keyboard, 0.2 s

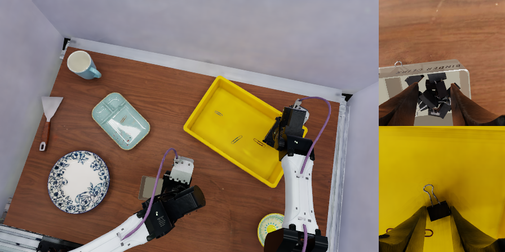R 298 862 136, 21 91 35, 86 0 -51, 22. L -45 830 -29, 12 85 51, 97 2 -26, 30. Camera 882, 0 98 21, 100 0 0

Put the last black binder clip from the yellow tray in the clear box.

R> a2 r9 s5 k1 x22 L> a19 r25 s5 i1 e1 z15
